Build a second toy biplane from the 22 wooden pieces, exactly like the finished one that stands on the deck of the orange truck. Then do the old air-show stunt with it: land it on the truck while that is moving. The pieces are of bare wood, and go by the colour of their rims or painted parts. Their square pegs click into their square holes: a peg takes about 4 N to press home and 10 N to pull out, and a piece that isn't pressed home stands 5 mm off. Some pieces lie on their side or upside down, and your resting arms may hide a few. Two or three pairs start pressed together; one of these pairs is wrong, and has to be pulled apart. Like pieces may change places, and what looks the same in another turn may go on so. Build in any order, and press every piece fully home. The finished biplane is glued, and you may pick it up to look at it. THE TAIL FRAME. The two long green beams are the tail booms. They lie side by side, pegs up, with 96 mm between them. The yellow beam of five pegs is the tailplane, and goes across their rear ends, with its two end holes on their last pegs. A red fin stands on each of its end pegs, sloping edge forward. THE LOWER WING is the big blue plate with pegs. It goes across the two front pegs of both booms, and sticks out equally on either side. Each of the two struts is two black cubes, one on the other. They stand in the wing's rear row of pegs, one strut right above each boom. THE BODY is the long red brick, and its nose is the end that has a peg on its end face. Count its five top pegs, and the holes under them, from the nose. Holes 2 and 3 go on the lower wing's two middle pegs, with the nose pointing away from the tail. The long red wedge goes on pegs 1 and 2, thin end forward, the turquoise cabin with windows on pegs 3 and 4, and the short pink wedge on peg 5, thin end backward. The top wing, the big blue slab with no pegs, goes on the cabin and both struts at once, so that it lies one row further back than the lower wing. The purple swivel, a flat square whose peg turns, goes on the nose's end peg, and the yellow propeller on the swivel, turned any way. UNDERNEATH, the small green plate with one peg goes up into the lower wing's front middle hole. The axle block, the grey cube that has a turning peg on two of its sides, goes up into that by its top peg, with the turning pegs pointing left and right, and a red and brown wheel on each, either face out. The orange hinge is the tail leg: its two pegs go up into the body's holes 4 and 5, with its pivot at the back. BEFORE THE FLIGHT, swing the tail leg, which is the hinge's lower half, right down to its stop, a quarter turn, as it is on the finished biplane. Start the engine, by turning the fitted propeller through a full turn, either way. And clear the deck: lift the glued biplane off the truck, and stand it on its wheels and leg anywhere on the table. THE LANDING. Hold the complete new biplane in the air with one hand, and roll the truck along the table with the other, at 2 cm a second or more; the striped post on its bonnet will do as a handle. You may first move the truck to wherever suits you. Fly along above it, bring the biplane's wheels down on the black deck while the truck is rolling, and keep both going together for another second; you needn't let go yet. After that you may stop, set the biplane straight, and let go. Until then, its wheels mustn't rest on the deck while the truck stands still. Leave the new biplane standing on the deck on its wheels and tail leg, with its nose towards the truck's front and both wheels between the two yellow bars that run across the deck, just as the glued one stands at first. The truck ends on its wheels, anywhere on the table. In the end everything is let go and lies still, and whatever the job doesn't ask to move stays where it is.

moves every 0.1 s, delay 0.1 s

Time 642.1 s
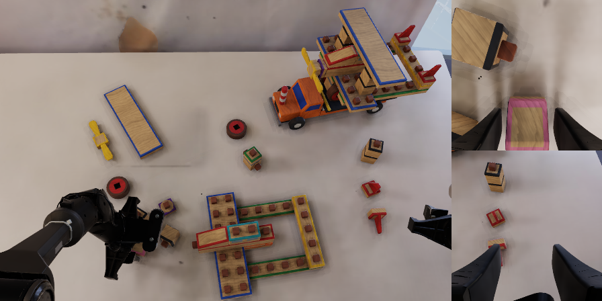C561 R596665310507576565599501488044 L452709305517598496482500402045

hold
R498501507496504507500 L500500500500500500460
R495502514493509514500 L500500500500500500460
R491505527485519523500 L501487502501500500470
